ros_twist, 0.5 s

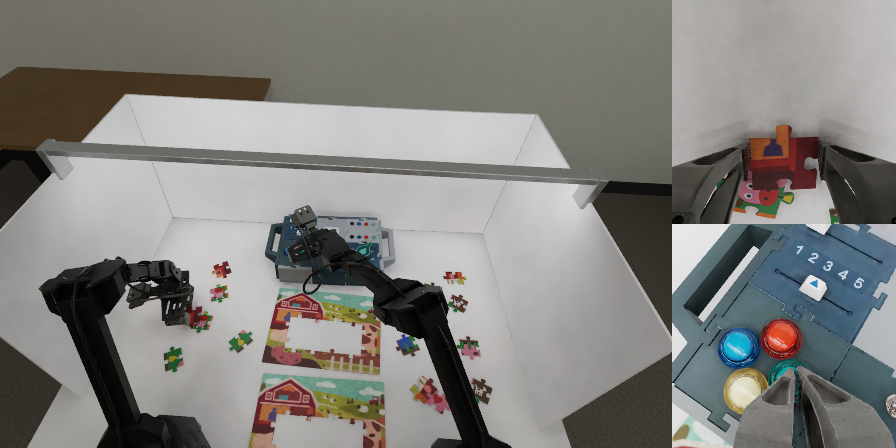R 551 81 101, 50 34 -80, 56 -83 -1, 0. L 362 401 13, -1 0 -100, 98 19 -1, 49. Camera -102 -35 935, 68 3 -74, 7 -100 2

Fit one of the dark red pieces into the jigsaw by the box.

right_twist: {linear: {x: -0.007, y: -0.114, z: 0.060}, angular: {x: -0.03, y: 0.19, z: -0.12}}
right_gripper: {position: 0.066}
left_twist: {linear: {x: 0.004, y: -0.120, z: 0.047}, angular: {x: -0.02, y: 0.01, z: -0.58}}
left_gripper: {position: 0.038}
